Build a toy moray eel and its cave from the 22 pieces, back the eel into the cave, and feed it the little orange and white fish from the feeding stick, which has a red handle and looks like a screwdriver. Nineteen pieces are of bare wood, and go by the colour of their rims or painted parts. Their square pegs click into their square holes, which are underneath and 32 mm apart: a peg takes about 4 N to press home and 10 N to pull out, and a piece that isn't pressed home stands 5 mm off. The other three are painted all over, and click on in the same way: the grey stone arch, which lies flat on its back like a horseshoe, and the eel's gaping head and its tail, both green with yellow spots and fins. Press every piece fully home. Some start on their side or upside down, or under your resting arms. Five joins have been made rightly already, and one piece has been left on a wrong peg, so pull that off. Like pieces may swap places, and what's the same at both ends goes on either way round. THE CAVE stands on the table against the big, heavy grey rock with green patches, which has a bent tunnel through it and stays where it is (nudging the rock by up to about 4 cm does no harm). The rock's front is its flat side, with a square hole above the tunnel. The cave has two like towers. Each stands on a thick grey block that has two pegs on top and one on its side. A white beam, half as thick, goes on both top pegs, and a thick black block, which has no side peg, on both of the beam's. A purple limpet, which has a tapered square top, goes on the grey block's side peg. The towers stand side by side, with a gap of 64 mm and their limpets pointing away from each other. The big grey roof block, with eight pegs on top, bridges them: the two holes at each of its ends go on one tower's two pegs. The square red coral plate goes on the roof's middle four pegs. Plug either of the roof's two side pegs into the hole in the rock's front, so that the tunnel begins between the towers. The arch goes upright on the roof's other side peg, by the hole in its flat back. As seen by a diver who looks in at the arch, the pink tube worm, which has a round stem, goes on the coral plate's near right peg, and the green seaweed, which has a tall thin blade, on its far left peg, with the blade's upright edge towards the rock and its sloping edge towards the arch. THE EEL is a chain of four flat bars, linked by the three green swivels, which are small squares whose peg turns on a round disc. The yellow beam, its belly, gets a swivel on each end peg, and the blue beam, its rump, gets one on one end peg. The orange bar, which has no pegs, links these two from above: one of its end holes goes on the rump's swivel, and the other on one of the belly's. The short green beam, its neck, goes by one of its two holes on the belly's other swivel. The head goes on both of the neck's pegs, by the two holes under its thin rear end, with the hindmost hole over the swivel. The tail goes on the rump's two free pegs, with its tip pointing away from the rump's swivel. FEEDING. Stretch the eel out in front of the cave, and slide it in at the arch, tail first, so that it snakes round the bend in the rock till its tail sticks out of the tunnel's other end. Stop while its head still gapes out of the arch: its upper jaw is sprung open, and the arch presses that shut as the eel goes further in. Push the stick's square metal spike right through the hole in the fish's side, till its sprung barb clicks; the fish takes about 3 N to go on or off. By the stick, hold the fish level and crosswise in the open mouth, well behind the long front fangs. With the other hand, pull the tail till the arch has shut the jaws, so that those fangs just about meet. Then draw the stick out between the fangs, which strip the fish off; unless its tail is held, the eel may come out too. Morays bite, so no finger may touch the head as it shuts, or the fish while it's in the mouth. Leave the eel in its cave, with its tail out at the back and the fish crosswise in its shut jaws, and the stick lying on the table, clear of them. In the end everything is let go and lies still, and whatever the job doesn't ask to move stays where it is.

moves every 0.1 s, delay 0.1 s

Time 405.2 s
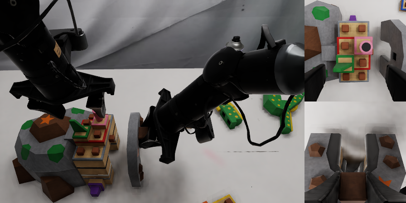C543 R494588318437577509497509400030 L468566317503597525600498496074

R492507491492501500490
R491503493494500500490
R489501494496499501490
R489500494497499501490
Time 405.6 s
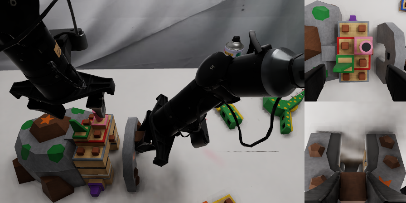C543 R492590318437578507494504400030 L468566317503597525600498496074

R490500494497498500490
R493499495
R496499495
R498500494
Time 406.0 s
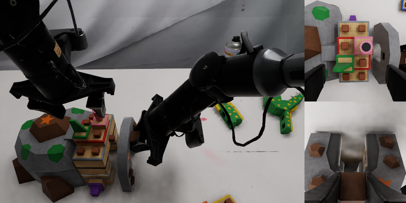C543 R490590318437578506494504400030 L468566317503597525600498496074

R498500494
R498500494
R498500494
R499500496
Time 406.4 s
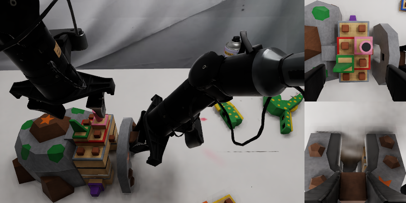C543 R490590317437578505495502400030 L468566317503597525600498496074

R499500498
hold
hold
hold
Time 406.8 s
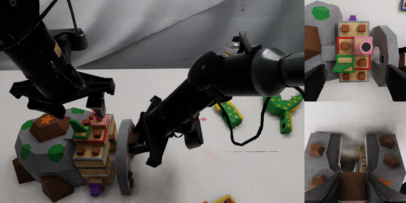C543 R490590317437578504496502400030 L468566317503597525600498496074

R499502505
R498504508
R499504509
R498503508499500500490
R496502507
